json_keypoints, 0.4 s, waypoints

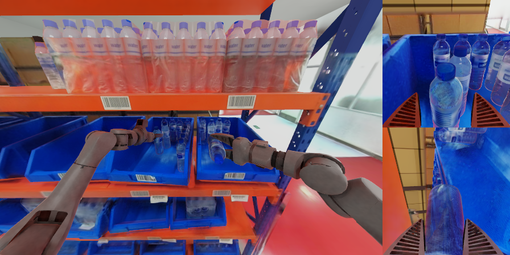R 500 -84 279, 74 64 -22, -19 -12 -97, 67. L 748 282 192, 90 -12 -43, -13 -99 0, 89. Base. Camera 52 24 565, 91 0 -41, 0 -100 0
{"right": {"points": [411.2, -160.0, 305.7, 508.2, -78.4, 321.3, 491.2, -88.6, 236.3]}, "left": {"points": [640.4, 295.9, 243.8, 740.8, 227.7, 192.4, 755.1, 335.6, 192.4]}, "base": [0.0, 0.0, 0.000]}

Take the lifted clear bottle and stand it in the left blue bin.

{"right": {"points": [408.0, -158.7, 304.4, 501.0, -79.5, 299.0, 491.3, -84.8, 253.8]}, "left": {"points": [640.1, 295.9, 243.1, 740.4, 227.3, 191.8, 754.8, 336.1, 191.9]}, "base": [-0.1, 0.0, 0.000]}
